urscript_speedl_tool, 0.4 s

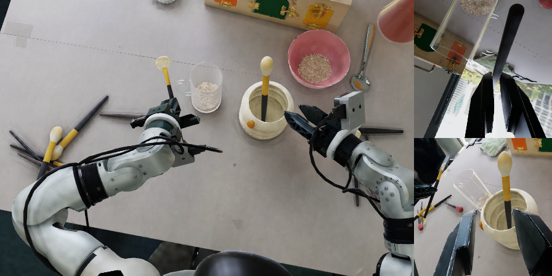R 162 738 240, -65 35 67, 73 52 44, 34. L -65 765 269, 11 67 74, -92 34 -17, 7. Camera 908, 0 97 25, 100 0 0

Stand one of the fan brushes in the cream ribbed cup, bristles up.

speedl(in_tool([-0.005, -0.016, -0.034, 0.15, -0.30, 0.34]), a=5) # right
rq_move(149) # right
speedl(in_tool([0.056, -0.120, -0.038, 0.43, -0.06, 0.22]), a=5) # left
rq_move(255) # left
